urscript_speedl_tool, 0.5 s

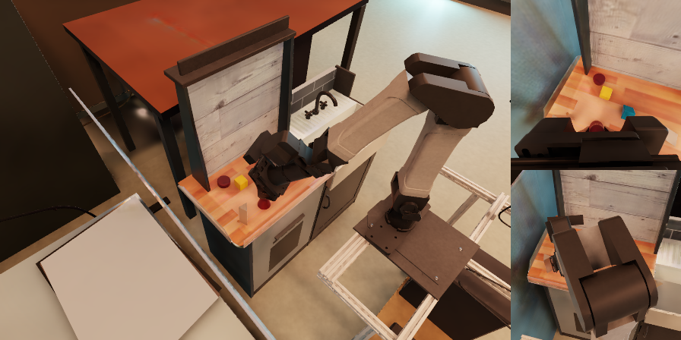R 24 675 491, -61 72 32, 47 0 88, 27. Camera 735, 0 76 65, 100 0 0

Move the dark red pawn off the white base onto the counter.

speedl(in_tool([-0.003, 0.001, 0.000, 0.00, 0.00, 0.00]), a=5)
rq_move(42)
